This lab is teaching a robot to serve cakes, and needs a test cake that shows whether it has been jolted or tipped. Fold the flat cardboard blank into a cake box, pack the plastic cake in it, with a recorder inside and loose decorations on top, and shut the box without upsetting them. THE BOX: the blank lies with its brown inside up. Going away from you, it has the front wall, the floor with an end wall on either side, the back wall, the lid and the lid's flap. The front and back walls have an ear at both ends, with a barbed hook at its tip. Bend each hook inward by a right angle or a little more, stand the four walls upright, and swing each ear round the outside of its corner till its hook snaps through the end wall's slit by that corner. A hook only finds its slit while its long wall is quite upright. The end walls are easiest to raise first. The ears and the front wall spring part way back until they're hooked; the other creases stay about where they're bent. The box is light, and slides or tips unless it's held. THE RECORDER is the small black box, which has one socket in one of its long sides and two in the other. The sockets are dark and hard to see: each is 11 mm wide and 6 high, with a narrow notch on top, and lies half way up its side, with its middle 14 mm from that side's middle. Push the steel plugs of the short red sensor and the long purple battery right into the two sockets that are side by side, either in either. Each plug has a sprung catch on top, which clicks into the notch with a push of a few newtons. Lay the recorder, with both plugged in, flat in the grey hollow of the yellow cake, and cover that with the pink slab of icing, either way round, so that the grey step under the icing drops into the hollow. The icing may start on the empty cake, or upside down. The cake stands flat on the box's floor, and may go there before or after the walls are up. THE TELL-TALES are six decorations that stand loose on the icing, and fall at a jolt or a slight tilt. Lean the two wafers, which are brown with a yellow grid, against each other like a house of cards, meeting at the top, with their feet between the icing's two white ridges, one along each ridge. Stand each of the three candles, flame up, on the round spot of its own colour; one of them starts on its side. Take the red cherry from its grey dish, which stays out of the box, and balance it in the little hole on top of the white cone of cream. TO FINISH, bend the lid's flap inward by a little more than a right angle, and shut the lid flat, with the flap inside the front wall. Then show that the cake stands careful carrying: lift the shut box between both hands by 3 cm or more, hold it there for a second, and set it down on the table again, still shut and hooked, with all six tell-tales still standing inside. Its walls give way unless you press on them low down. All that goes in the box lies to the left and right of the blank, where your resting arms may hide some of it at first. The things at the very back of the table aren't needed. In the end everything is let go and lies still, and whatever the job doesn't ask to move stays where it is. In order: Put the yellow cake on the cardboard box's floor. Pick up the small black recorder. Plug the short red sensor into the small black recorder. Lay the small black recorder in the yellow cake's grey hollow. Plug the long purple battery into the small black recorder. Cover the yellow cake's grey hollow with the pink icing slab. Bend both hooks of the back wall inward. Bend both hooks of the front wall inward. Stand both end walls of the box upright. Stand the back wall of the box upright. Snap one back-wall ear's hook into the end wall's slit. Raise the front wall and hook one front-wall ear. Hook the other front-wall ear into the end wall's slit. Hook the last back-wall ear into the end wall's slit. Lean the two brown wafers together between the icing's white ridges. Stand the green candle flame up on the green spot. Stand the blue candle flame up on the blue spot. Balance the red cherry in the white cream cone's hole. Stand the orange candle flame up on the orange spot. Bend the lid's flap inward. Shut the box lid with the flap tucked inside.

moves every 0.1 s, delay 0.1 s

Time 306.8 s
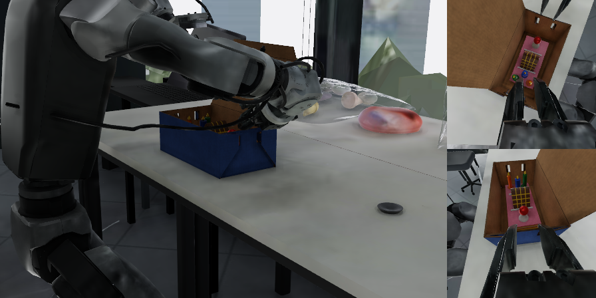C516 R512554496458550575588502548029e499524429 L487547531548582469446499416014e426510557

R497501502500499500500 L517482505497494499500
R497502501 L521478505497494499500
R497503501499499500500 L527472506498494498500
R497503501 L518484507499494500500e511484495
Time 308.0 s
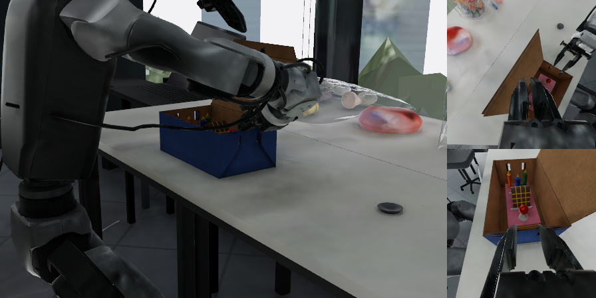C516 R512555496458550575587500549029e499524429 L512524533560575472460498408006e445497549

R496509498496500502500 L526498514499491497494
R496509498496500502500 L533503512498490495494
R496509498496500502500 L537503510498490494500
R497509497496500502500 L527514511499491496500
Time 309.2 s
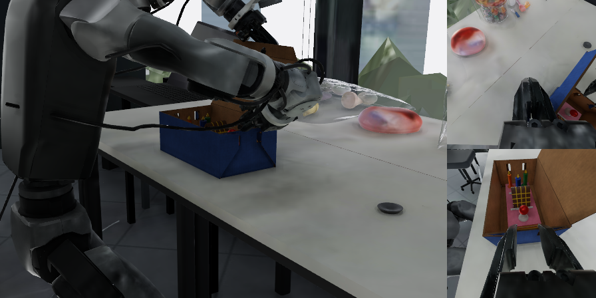C516 R512555496457550575587500549029e499524430 L529538539572567482477498403000e453507546

R496509498496500502500 L490510490499504503500
R496509497496500502500 L488504490499505502500
R496509497496500502500 L488502490499506502500
R497509497496500502500 L487503489500506502500
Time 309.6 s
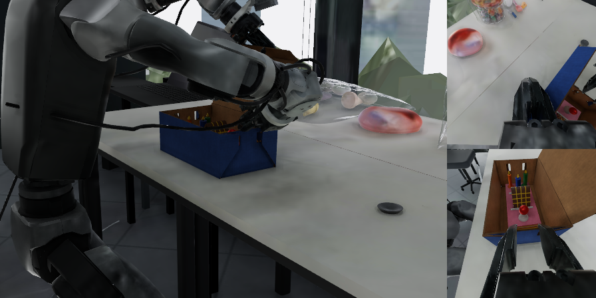C516 R512555496457550575587500549029e499524430 L527539538571567479474498403000e451509547

R497509497496500502500 L487503489500506503500
R497509497496500502500 L485503487500507503500
R496509498496500502500 L483504487499508503500
R496509498496500502500 L480504486499509503500
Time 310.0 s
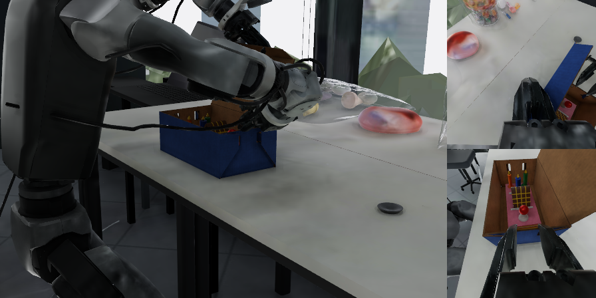C516 R512555496457550575587500549029e499524430 L524537535571566475468499405000e448509549

R496509497496500502500 L479506484499510504500
R496509497496500502500 L478508483500510504500
R496509497496500502500 L476509483500510504500
R497509497496500502500 L475511482499511504500
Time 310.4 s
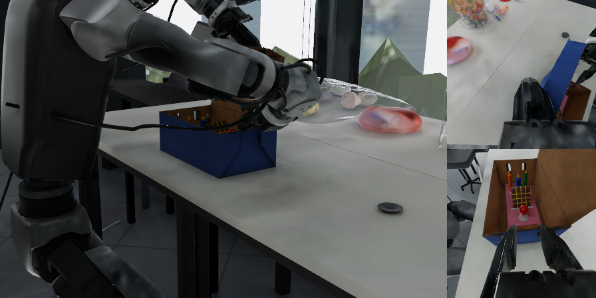C516 R512555496457550575587500549029e499524430 L518536531568566468459499409000e444509552

R497509497496500502500 L477508482499511503500
R496509497496500502500 L478508482499510502500
R496509497496500502500 L478508482500510502500
R496509497496500502500 L478509483499510502500
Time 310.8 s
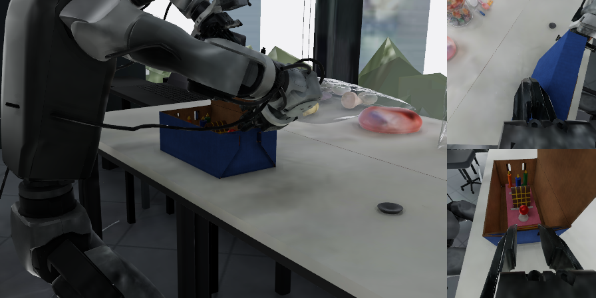C516 R512555496457550575587500549029e499524430 L510539526563568461449498414000e440510554

R497509497496500502500 L479509483499509502500
R497509497496500502500 L480509484499508501500
R497509497496500502500 L480509484499508501500
R496509498496500502500 L481509485499507501500
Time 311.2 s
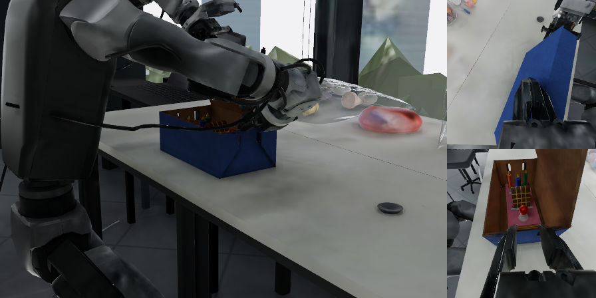C516 R512555496457550575587500549029e499524430 L503542522558568456441498419000e436512556

R496509498496500502500 L483509486499507501500
R496509497496500502500 L488506489499505501500
R496509497496500502500 L490507490499504501500
R496509497496500502500 L491508491499503501500
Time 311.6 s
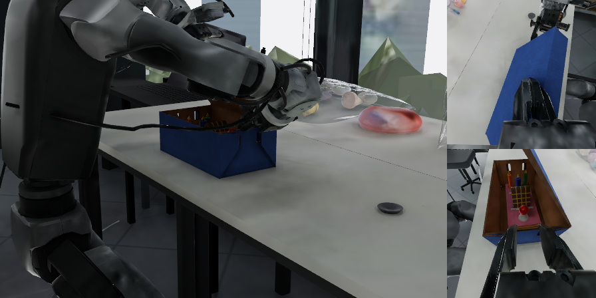C516 R512555496457550575587500549029e499524430 L499544519556568453437499423000e433513556

R497509497496500502500 L491509492498503502500
R497509497496500502500 L494507494498502502500
R497510497496500502500 L494507494498502502500
R496509497496500502500 L494508494
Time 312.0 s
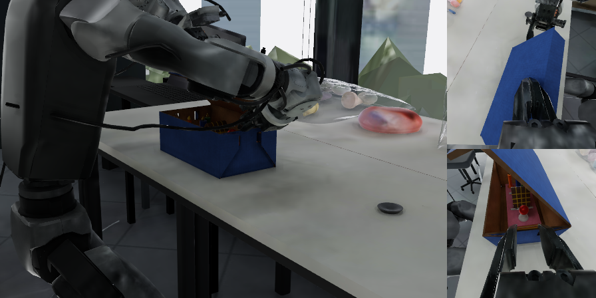C516 R512555496457550575587500549029e499524430 L497545517555568452435499424000e432514557

R496509498496500502500 L493509494
R495509498496500502500 L493509494
R496509497496500502500 L494507495
R497509497496500502500 L496505496
